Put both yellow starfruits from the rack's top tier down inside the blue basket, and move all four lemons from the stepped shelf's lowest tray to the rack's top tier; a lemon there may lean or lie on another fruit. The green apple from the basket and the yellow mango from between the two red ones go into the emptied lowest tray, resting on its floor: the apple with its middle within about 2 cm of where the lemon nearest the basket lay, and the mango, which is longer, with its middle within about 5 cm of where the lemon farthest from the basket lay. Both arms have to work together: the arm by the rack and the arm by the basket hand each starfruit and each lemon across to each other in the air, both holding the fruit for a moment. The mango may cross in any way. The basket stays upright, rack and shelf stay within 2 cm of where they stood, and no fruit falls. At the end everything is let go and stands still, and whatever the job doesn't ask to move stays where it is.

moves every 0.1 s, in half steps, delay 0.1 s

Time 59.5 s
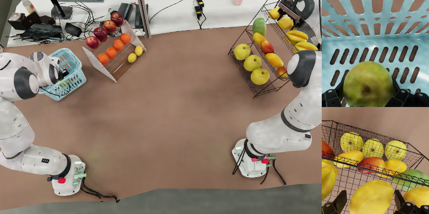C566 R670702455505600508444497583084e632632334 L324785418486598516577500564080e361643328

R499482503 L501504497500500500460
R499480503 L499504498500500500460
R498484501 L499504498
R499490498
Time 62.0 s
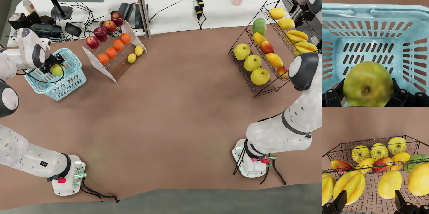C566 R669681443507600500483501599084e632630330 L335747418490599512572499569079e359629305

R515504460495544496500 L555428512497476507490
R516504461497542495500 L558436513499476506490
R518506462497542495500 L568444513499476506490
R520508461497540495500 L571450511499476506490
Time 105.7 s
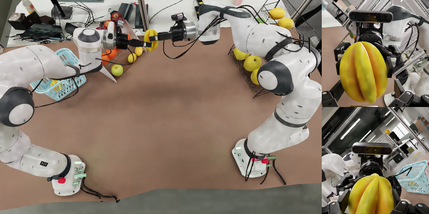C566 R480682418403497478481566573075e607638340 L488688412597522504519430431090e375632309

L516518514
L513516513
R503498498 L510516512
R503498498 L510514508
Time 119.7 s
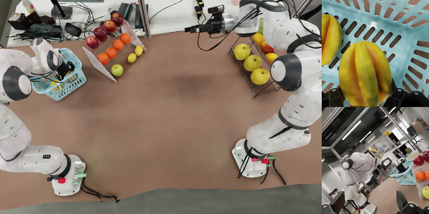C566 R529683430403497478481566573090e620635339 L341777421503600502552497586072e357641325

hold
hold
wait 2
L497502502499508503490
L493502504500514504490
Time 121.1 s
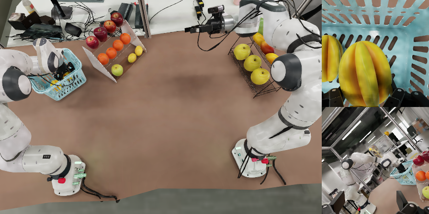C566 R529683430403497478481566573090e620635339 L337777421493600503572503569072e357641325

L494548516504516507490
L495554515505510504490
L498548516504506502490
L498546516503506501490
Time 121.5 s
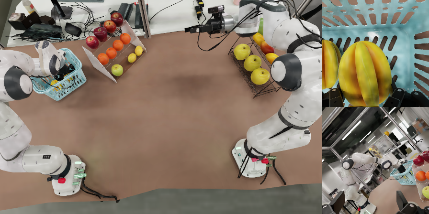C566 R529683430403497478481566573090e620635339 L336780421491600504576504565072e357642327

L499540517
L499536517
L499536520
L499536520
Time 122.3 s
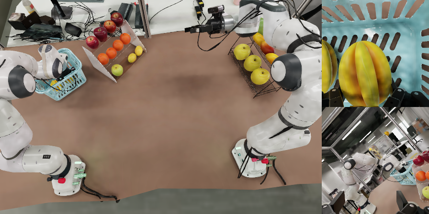C566 R529683430403497478481566573090e620635339 L336787421491599504577504564072e357645330

L500524522
L500520522
L501518523
L500516522
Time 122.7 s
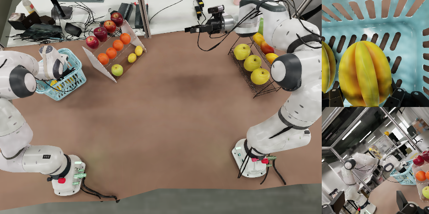C566 R529683430403497478481566573090e620635339 L336788421491599505577504563072e357646331

L501512516
L500508512
L502506506
L502506503
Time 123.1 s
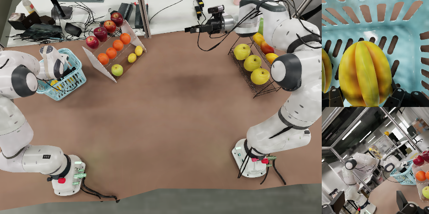C566 R529683430403497478481566573090e620635339 L336789423491599506578503563072e357647332

L503506501
L503506501
L503506501500500500518
L503506501500500500518
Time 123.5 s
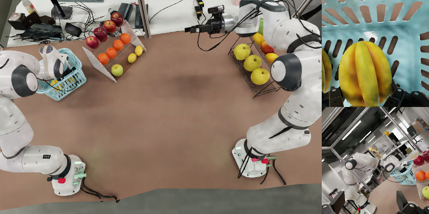C566 R529683430403497478481566573090e620635339 L336789423491599506578503563072e357647332

L503506501498500501518
L503504501498500501512
hold
L500492500
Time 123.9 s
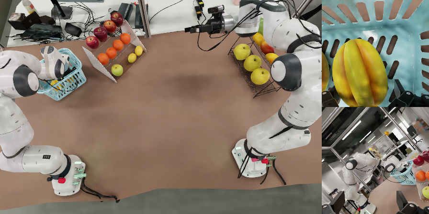C566 R529683430403497478481566573090e620635339 L336791424491599506578504562090e357648333

L499490498
L498492497
L498494494
L500494493
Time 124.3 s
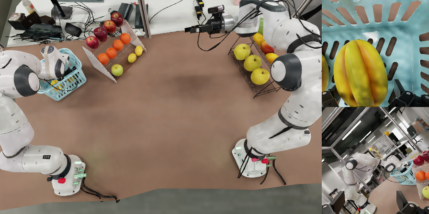C566 R529683430403497478481566573090e620635339 L336791424491599506578504562090e357648333

L503494493
L503494493
L503486493
L505476492
L505462492
L505450492
L501426490
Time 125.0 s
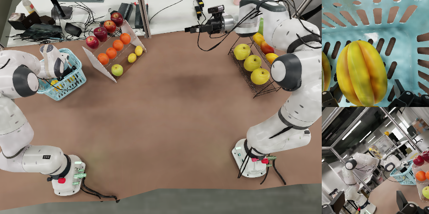C566 R529683430403497478481566573090e620635339 L336788425491599506578504563090e357647332

L499404487
L490380485
L484362482
L493362481500506500500
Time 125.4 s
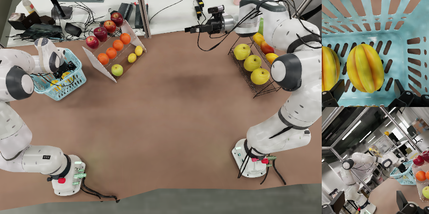C566 R529683430403497478481566573090e620635339 L336775425491599506577503563090e357641326

L503368482499512498500
L524386482500522496482
L540402484498528494482
L563418488498534489484
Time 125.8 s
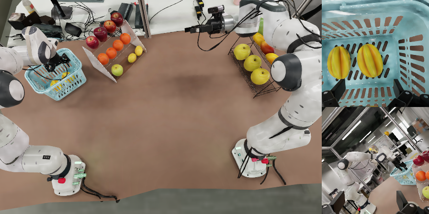C566 R529683430403497478481566573090e620635339 L337755424493600506580502560083e357634315

L583430492499536487495
L590448497500538488500
L594460502501538487500
L587474501501534490500
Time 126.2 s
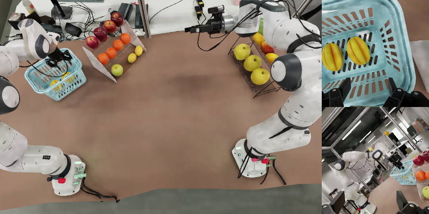C566 R529683430403497478481566573090e620635339 L349744423501600507589497546072e358631309

L586482504501532490500
L586484504502530492500
L585486507502530492500
L589488509505528492500
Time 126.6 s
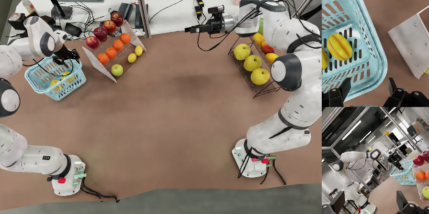C566 R529683430403497478481566573090e620635339 L363741423507600507594491532073e360630307

L590490511506526494500
L591494513506526494500
L592498517508524495500
L591502523511522495500
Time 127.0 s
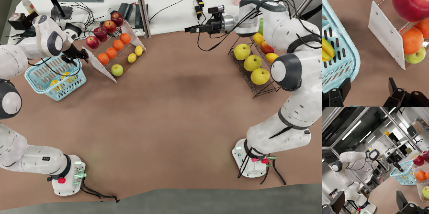C566 R529683430403497478481566573090e620635339 L377740423511599507597488520073e362630307

L589506528512520497500
L590514533515516497500
L591522539515516497500
L591528541516514499500
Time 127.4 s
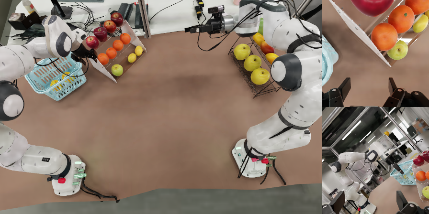C566 R529683430403497478481566573090e620635339 L391739424514598511598485511073e365630307

L589534545516510499500
L587536551519508500500
L584536553520506501500
L583538559521502503500
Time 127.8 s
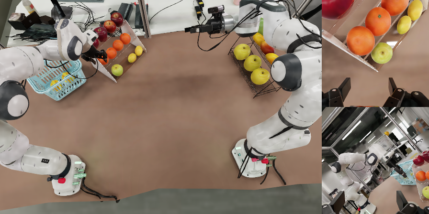C566 R529683430403497478481566573090e620635339 L405742428516597517599483503073e368632310

L580542562522500505500
L580542565522500505500
L579548571524498504500
L575552576525496505500
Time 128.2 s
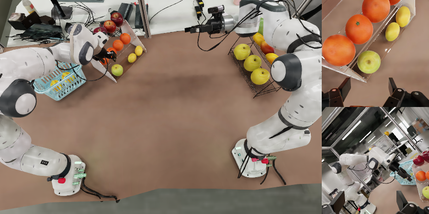C566 R529683430403497478481566573090e620635339 L418746433515596525599485499073e372635315

L570552579525496505500
L567556583528494506500
L567556585529494505500
L564558585529492505500
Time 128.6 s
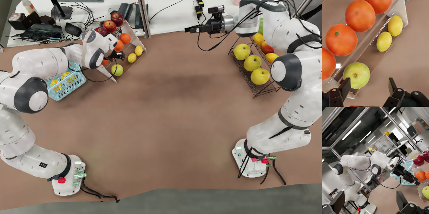C566 R529683430403497478481566573090e620635339 L428753441512592536599487499073e378640321

L562560589530492507500
L557562592532492506500
L555564593532492506500
L548566590529492505500
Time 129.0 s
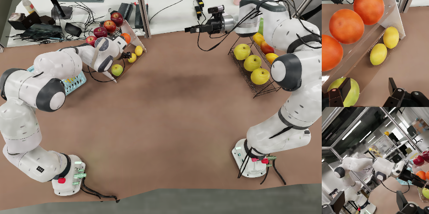C566 R529683430403497478481566573090e620635339 L436760450508587548600490501073e388648327

L539564582527492504500
L531558575523494502500
L525550565520496501500
L518542555516498502500
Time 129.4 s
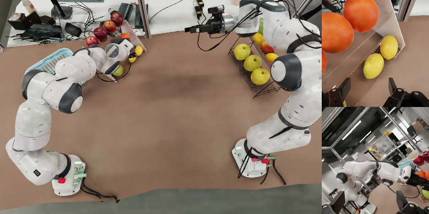C566 R529683430403497478481566573090e620635339 L441767458504582557600493504073e398658330

L513536546513498501500
L510532538509500499500
L507532533506500498500
L504532528506500498500
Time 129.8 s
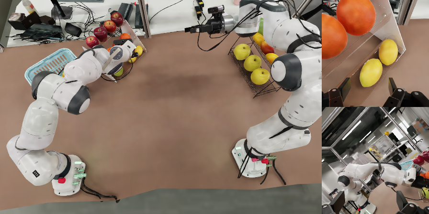C566 R529683430403497478481566573090e620635339 L442771463502580560600494505073e402664332

L501534528
L500532526
L501530523
L501526521
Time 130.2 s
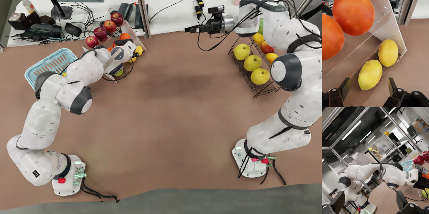C566 R529683430403497478481566573090e620635339 L443773464501580560600494505073e403667333

L500522519
L499520517
L499518517
L498518516
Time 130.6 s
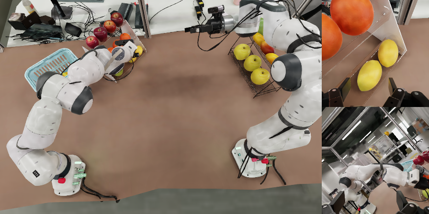C566 R529683430403497478481566573090e620635339 L443774465501579561600494505073e403668334

L499518513
L501514509
L503506505
L506500501
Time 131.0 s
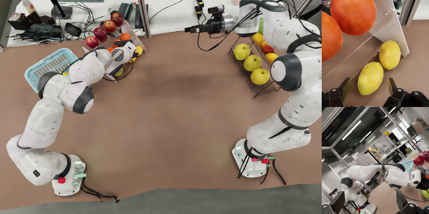C566 R529683430403497478481566573090e620635339 L442776467502578562600493505073e403670335

L505496497
L502496496
L500498496
L497498495
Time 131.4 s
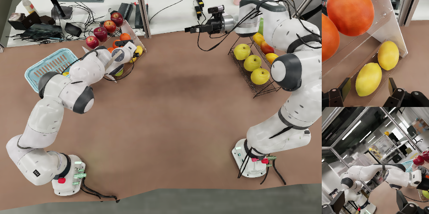C566 R529683430403497478481566573090e620635339 L443776467503578562600493505073e403671336

L497498495
L497504499
L499510503
L502522511
L502532518
L501538523
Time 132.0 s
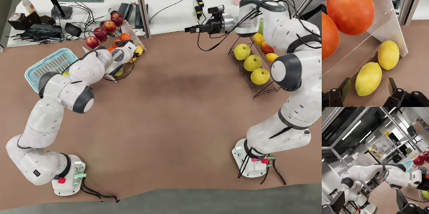C566 R529683430403497478481566573090e620635339 L443777467503578562600492505073e403672336

L502540525
L501536523
L502528522
L501524521
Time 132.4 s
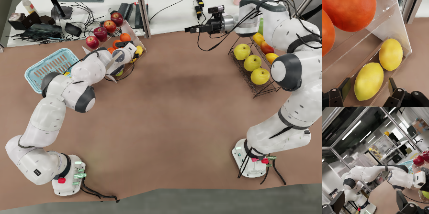C566 R529683430403497478481566573090e620635339 L442782470503579562600492505073e402676339

L501522521
L502518518
L499518517
L499518517
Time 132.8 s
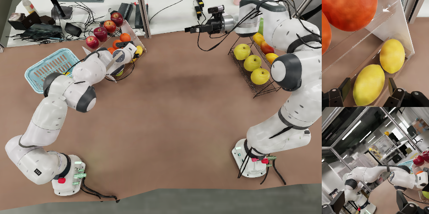C566 R529683430403497478481566573090e620635339 L442784472503578562600492505073e402679340

L499514513
L499512510
L502510506
L503508505
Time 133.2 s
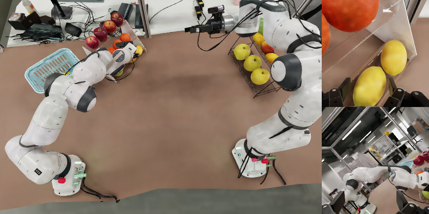C566 R529683430403497478481566573090e620635339 L442785473503578562599491506073e402680341

L502508503
L502508503
L501508502
L501506502
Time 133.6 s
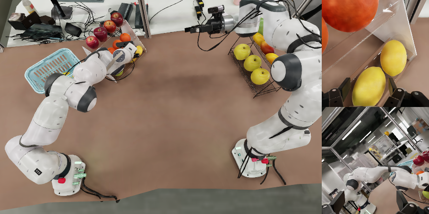C566 R529683430403497478481566573090e620635339 L442785473503578562600492505073e402681341

hold
hold
hold
hold
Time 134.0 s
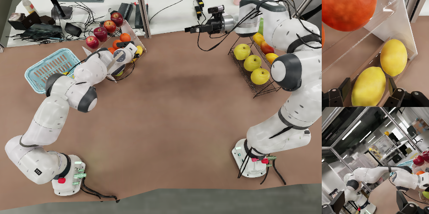C566 R529683430403497478481566573090e620635339 L442786474503578562600493505073e402682341

hold
L499498498500500500460
L499498498500500500460
L499498498500500500460
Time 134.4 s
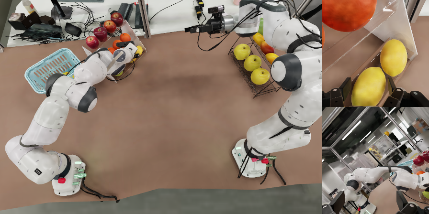C566 R529683430403497478481566573090e620635339 L442786474503578562600493505066e402682341

L499498498500500500460
L499498498500500500460
L499498498500500500460
L499498498500500500460
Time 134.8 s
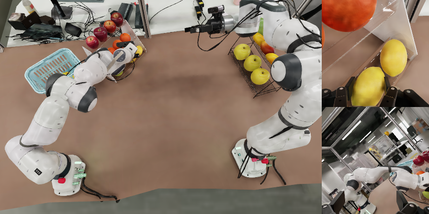C566 R529683430403497478481566573090e620635339 L442786474503578562600493505057e402682341

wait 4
R500502500497500502500 L501492497
R499504498 L502484496
R496506498493502504500 L506474494
R496508498490504506500 L508462490
R493508497489504509500 L510452486
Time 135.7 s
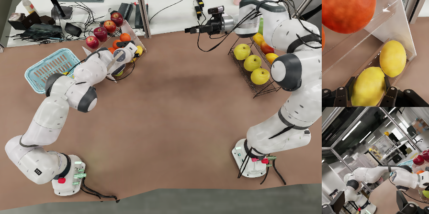C566 R529683430402496478481567572090e620635339 L443785474503578562600492505057e402681341

R492508495489504509500 L510448482
R492508495489504509500 L508442476
R492508495489504509500 L506440472
R492508495487504509500 L512428466494498499490
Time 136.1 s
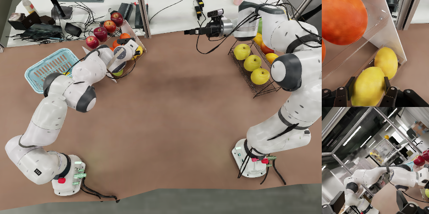C566 R528685429402492481481570569090e620635339 L446778474504577563600492504057e402678340

R492510495487506509500 L515418460495496496490
R494508494488504508500 L515426460495496496490
R494506494488504508500 L522428450494492490490
R493506497488504508500 L530432443494488483490
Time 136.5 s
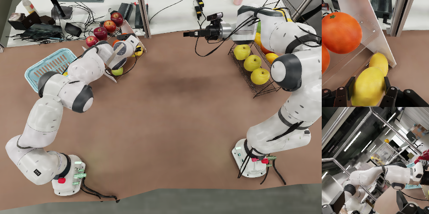C566 R527687428402488484480573566090e620635339 L449766472505577563599490505057e402671336

R493504497489504509500 L537434438492484477490
R493504497488506508500 L541432434490482473490
R492506495488506508500 L542430432489480472490
R494506494488504508500 L542430432491480470490
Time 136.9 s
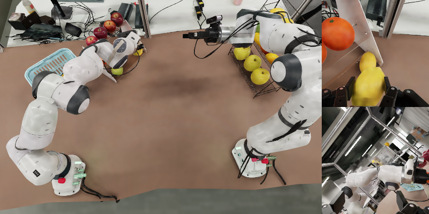C566 R527688428402484487479575563090e620635339 L456756467510578562597480510057e402663332

R494506494488504508500 L541428434491480470490
R494504494488504508500 L542428432491480470490
R494504494488506508500 L541430434491480470490
R494504494487506509500 L541428434489480469490
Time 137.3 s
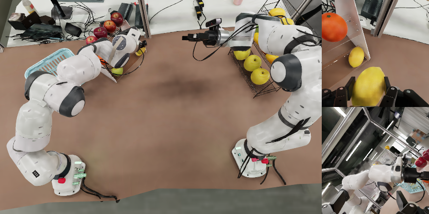C566 R526690427402481490479577560090e619635339 L465746460517578561593467517057e401656327

R494504494487506509500 L541428434489480469490
R494504494488504508500 L539430435488480470490
R494504494488504508500 L539430435488480470490
R494502494488504508500 L540428436488482470490
